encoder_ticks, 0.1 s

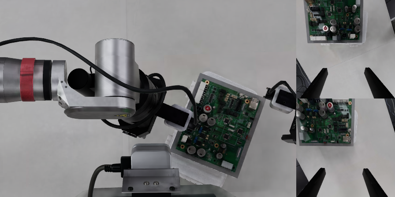R joints -45 -107 71 -129 100 -29 64, 217 -317 215, 10 25 -96, 91 -41 -1, 86. L joints -80 41 -74 -114 -109 -71 -65, 241 -4 219, -10 -23 -97, -91 41 0, 87. Camera 124 2 1175, 15 -1 -99, -4 -100 0
1539,832,2857,579,3182,1712,2778,86,1138,2514,1205,756,804,1238,1306,87

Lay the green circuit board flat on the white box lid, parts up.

done
